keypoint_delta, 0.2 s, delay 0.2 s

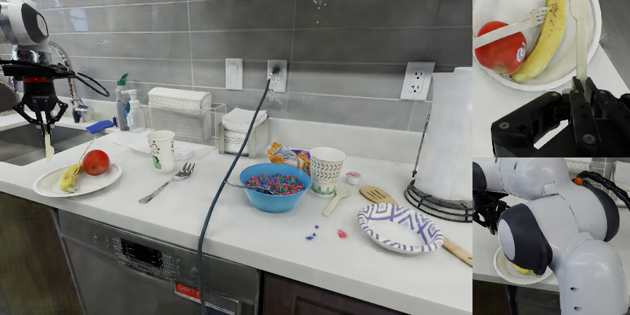R -541 248 752, 8 97 -24, -86 -6 -51, 9. Camera 383, 0 40 92, 100 0 0

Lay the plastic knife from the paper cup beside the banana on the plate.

R479509499507496491521500501
